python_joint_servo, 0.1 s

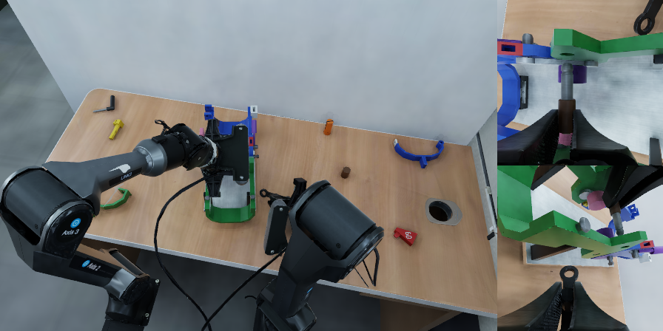R joints -40 93 -11 -89 -63 -49, 245 -95 66, 64 63 -43, 59 -4 81, 11. L joints -27 80 -42 12 27 45, 301 30 101, 49 -14 -86, -86 -21 -46, 14. Camera -178 -117 807, 56 11 -82, 20 -98 1
right.servo_j([-0.704, 1.621, -0.191, -1.545, -1.092, -0.848])
right.gripper.move(0.011)
left.servo_j([-0.475, 1.388, -0.739, 0.206, 0.480, 0.788])
left.gripper.move(0.014)

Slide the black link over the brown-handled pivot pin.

right.gripper.move(0.000)
left.servo_j([-0.482, 1.388, -0.749, 0.195, 0.490, 0.802])
left.gripper.move(0.000)
